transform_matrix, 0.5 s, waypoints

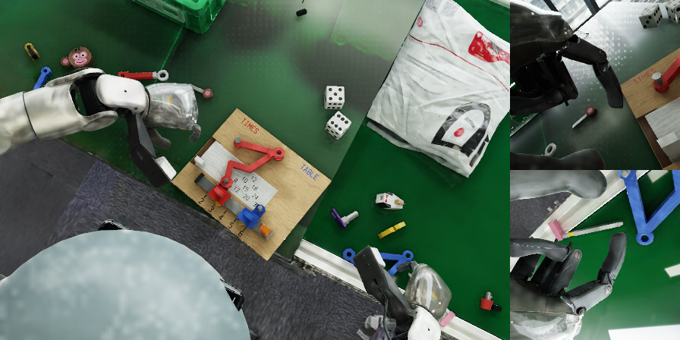R 351 -300 44, 7 26 -96, 96 -28 -1, 32, tips 93 97 104, 39 143 135, 15 103 70, -4 109 76, -20 104 68. L 379 208 133, -5 -1 -100, -65 76 2, 37, tips 96 -103 97, 41 -149 134, 15 -102 70, -3 -112 70, -17 -107 70. Camera 141 -94 1157, 24 13 -96, 47 -88 0
right matrix: 0.275 0.959 0.066 0.351 0.922 -0.283 0.264 -0.300 0.272 -0.012 -0.962 0.044; gripper: 0.032; thumb: 0.093 0.097 0.104; index: 0.039 0.143 0.135; middle: 0.015 0.103 0.070; ring: -0.004 0.109 0.076; little: -0.020 0.104 0.068
left matrix: -0.756 -0.652 -0.052 0.379 -0.652 0.758 -0.014 0.208 0.048 0.024 -0.999 0.133; gripper: 0.037; thumb: 0.096 -0.103 0.097; index: 0.041 -0.149 0.134; middle: 0.015 -0.102 0.070; ring: -0.003 -0.112 0.070; little: -0.017 -0.107 0.070

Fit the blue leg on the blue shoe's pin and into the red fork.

right matrix: 0.555 0.802 0.220 0.339 0.769 -0.596 0.232 -0.300 0.317 0.040 -0.947 -0.010; gripper: 0.029; index: 0.039 0.144 0.135
left matrix: -0.481 -0.848 -0.223 0.376 -0.849 0.514 -0.123 0.290 0.219 0.130 -0.967 0.157; gripper: 0.042; thumb: 0.095 -0.103 0.097; index: 0.041 -0.148 0.134
